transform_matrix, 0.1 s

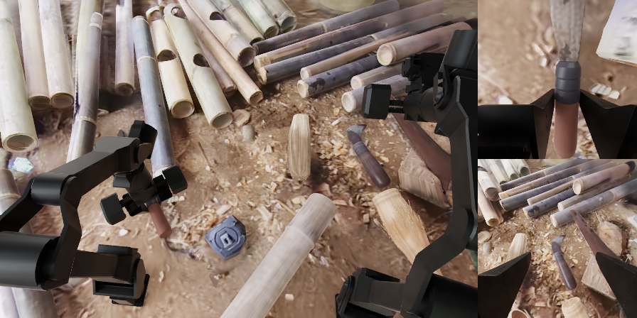R 359 -291 249, 69 -1 -73, 0 -100 1, 86. L 189 231 18, 2 0 -100, 58 -81 1, 26. Camera -112 -13 726, 54 6 -84, 10 -100 0
right matrix: 0.728 -0.004 0.685 0.359 0.001 -1.000 -0.007 -0.291 0.685 0.006 -0.728 0.249; gripper: 0.086
left matrix: 0.813 0.582 0.023 0.189 0.582 -0.813 0.002 0.231 0.020 0.011 -1.000 0.018; gripper: 0.026

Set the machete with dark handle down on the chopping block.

right matrix: 0.729 -0.003 0.685 0.359 0.003 -1.000 -0.007 -0.291 0.685 0.007 -0.728 0.249
left matrix: 0.812 0.581 0.061 0.184 0.580 -0.814 0.034 0.236 0.069 0.007 -0.998 0.045; gripper: 0.000
